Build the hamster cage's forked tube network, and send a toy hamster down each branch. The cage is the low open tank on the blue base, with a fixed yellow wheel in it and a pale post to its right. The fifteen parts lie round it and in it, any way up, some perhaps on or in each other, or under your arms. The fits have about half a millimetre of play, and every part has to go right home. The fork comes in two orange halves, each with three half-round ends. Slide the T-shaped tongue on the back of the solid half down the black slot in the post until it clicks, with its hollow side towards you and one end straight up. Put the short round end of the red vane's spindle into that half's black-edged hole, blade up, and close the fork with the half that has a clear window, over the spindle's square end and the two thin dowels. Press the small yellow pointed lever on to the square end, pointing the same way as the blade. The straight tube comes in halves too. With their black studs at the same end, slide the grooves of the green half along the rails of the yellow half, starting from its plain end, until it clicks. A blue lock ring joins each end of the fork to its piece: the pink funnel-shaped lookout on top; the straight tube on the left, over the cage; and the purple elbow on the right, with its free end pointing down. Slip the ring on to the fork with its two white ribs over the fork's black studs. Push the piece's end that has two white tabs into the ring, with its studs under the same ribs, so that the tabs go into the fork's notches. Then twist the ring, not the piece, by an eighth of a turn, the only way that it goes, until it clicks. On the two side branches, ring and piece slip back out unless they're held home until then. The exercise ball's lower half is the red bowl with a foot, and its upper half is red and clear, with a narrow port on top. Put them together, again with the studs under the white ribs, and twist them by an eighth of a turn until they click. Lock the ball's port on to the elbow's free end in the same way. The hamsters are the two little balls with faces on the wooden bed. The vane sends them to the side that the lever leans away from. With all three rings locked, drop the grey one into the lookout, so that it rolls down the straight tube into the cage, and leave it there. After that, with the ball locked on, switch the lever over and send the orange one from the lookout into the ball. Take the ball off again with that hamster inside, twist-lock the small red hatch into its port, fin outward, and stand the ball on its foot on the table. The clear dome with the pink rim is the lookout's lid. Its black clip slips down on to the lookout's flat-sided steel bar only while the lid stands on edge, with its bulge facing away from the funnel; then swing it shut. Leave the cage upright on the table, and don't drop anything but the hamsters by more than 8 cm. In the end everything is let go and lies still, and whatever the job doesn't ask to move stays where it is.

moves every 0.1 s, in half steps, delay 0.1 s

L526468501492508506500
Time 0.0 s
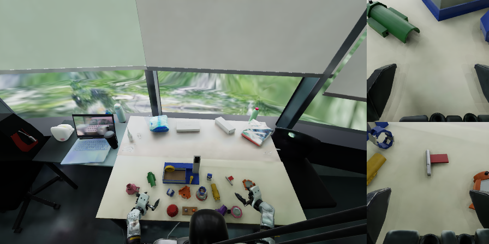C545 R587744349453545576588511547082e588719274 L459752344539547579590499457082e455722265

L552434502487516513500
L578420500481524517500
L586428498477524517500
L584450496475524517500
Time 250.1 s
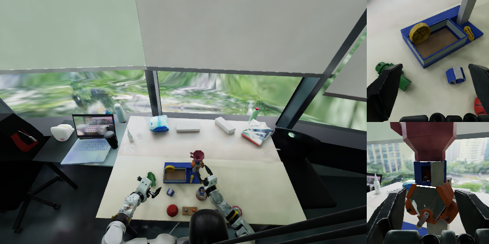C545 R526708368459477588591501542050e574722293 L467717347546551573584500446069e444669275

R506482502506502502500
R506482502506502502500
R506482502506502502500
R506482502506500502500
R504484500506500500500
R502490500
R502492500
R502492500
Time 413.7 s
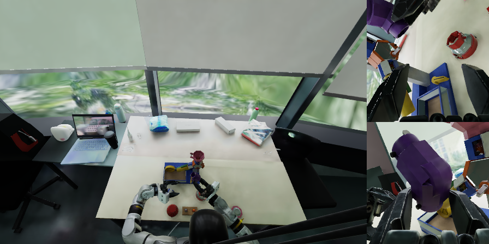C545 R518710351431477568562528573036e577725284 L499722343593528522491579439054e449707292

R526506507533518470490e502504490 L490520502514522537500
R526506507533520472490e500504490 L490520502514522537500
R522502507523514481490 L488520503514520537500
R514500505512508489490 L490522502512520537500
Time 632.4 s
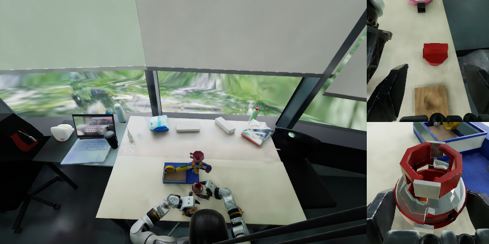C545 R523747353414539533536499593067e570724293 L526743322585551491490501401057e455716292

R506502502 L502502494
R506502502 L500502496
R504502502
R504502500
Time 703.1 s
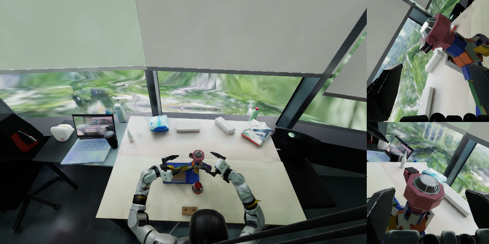C545 R531683365427507568561464570073e582704303 L500690364587507549522584451069e453705301

R500490498
R500492500
R500492500
R500492498
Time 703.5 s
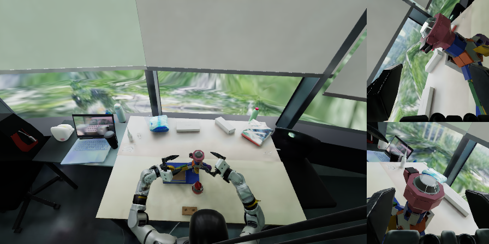C545 R531682365427507568561464570073e582704303 L500690364587507549522584451069e453705301

R500492498
R500492498
R500492500
R500492500
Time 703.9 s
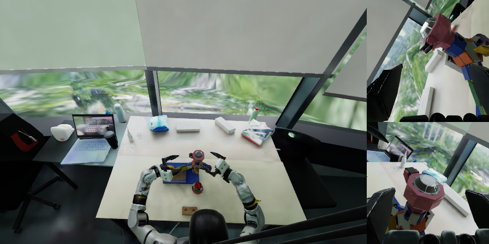C545 R531682365427507568561464570073e582704303 L500690364587507549522584451069e453705301

R500492500
R500492500
done
